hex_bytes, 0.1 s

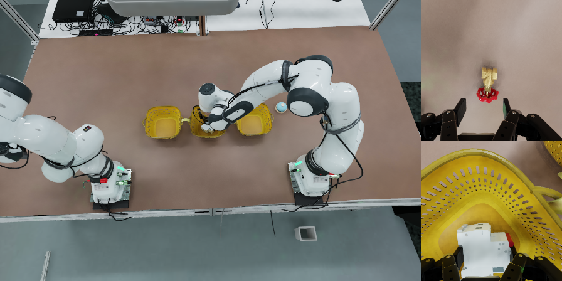R -10 1171 559, 2 100 -2, 76 -3 -65, 67. L -794 1095 434, 34 91 22, -54 0 84, 60. Camera 1197, -1 93 37, 100 1 0

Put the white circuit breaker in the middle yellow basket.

8018007FC800800800B3780080080080080080051E
